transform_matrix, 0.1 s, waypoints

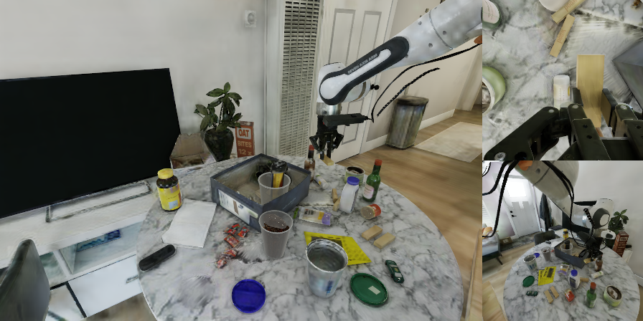R 640 -227 168, -11 6 -99, 56 83 -1, 25. Camera 263 606 579, 65 -62 -44, -70 -71 -3
matrix: -0.822 0.559 -0.106 0.640 0.556 0.829 0.059 -0.227 0.121 -0.010 -0.993 0.168; gripper: 0.025

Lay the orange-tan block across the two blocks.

matrix: -0.856 0.500 -0.134 0.562 0.493 0.866 0.085 -0.192 0.158 0.007 -0.987 0.208; gripper: 0.000
